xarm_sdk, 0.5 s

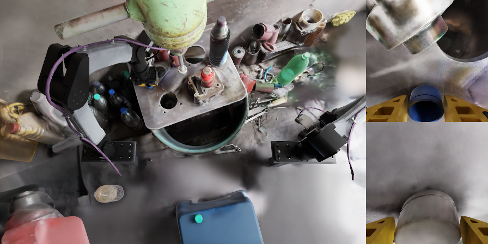R 142 -536 -328, 1 2 -100, 59 -80 -1, 56. L 284 216 18, 0 0 -100, 0 -100 0, 29. Camera -126 -9 812, 29 10 -95, 2 -100 -9
right.set_servo_cartesian([142.1, -535.8, -328.3, -179.2, -1.2, 36.4])
right.set_gripper_position(510)
left.set_servo_cartesian([284.1, 215.9, 18.5, 179.9, -0.2, -0.2])
left.set_gripper_position(265)

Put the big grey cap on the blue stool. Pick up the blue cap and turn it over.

right.set_servo_cartesian([140.8, -519.5, -296.7, -176.9, 0.0, 35.7])
right.set_gripper_position(413)
left.set_servo_cartesian([284.4, 216.6, 18.5, 179.6, -0.2, -0.2])
left.set_gripper_position(176)
